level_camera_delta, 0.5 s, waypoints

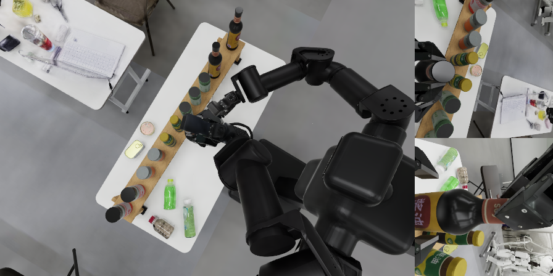R -43 843 134, -70 34 -62, -65 4 76, 85. L -52 722 129, -61 77 20, 25 -5 97, 30. Camera 1124, 0 99 14, 100 0 0

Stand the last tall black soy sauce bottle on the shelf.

R489508496500502499496 L500500500500500500476
